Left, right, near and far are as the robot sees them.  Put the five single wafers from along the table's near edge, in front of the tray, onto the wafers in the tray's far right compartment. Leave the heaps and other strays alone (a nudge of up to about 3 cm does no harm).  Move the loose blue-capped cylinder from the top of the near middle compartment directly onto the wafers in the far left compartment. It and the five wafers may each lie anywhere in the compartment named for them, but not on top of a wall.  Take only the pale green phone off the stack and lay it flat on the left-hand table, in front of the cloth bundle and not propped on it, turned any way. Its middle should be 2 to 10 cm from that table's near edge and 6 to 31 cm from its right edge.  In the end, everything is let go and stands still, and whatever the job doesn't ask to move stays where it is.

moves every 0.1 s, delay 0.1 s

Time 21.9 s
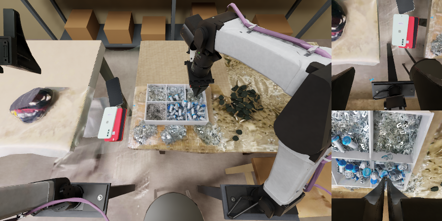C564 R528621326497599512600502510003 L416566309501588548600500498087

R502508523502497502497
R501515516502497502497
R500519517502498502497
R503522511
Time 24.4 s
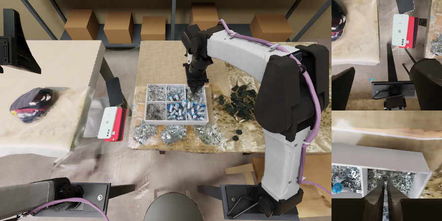C564 R529636336496599514599502512004 L416566309501588548600500498087

hold
hold
R499499501500500501523
R499499501500500500523
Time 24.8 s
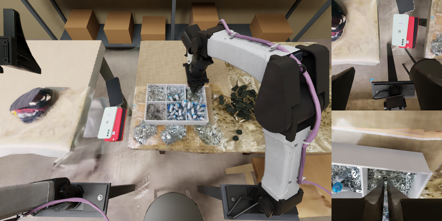C564 R528636336496599514599503512004 L416566309501588548600500498087

R499499501501500500517
hold
hold
hold
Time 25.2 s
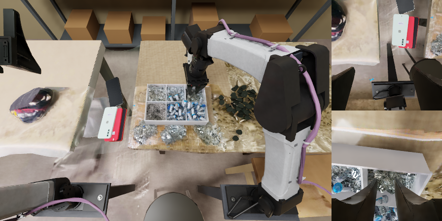C564 R528636337495599514599503512025 L416566309501588548600500498087

hold
R500486500
R500474500499500499500
R495456494499500499500
R488445493502499500500
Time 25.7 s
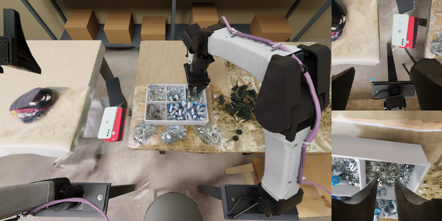C564 R529634334497599510599502512025 L416566309501588548600500498087

R482458481
R476470473503500501500
R473477464
R475481460502501500500
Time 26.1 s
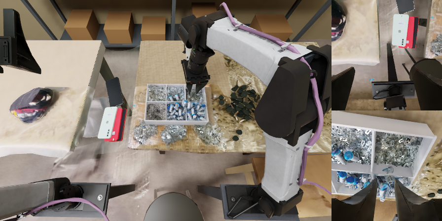C564 R526625328498600507599501514025 L416566309501588548600500498087

R478483459502502500500
R479484461503503500500
R479484461503503500500
R480485462504503500500
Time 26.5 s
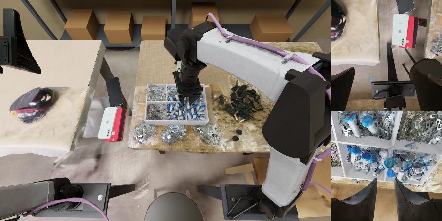C564 R518624314499600505599500516025 L416566309501588548600500498087

R480486462504503500500
R480486462503503500500
R480486462503503500500
R481487462503504500500
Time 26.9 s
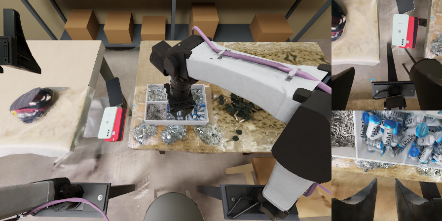C564 R512623301500600503598500517025 L416566309501588548600500498087

R482492462503504499500
R482497463503504499500
R483500465503504500500
R488509475503504500500
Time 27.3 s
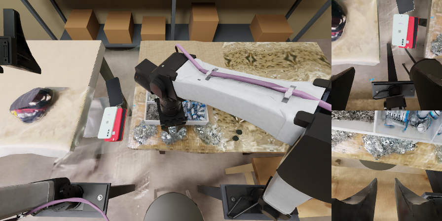C564 R505625288502600502598498518025 L416566309501588548600500498087

R493513484503503500500
R497514491502503500500
R498512493502502499500
R498512493
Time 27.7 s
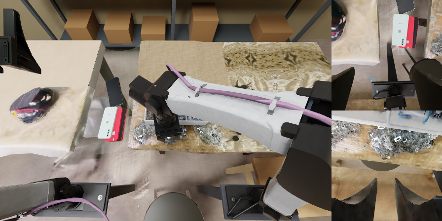C564 R503630283501600502599498517025 L416566309501588548600500498087

R499508494
R501509495
R501510497
R502511497
